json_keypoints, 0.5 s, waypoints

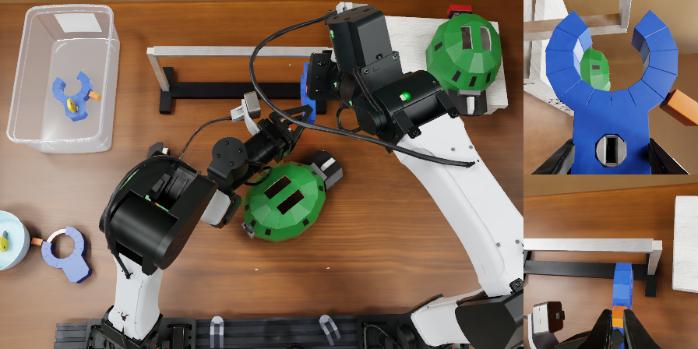R 411 -79 277, 67 16 -72, 6 -98 -17, 10. L 392 -56 138, 63 -78 4, -7 -1 100, 42. Camera 30 32 894, 31 -1 -95, -2 -100 0
{"right": {"points": [331.1, -98.3, 364.3, 410.6, -64.0, 279.9, 412.2, -93.2, 274.8]}, "left": {"points": [316.4, 37.1, 132.8, 389.2, -56.6, 168.5, 393.8, -56.1, 106.7]}}

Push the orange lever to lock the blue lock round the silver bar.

{"right": {"points": [330.9, -98.3, 364.2, 410.5, -63.9, 279.9, 412.0, -92.6, 274.7]}, "left": {"points": [316.6, 37.5, 136.2, 390.8, -55.7, 153.5, 392.7, -55.8, 133.6]}}
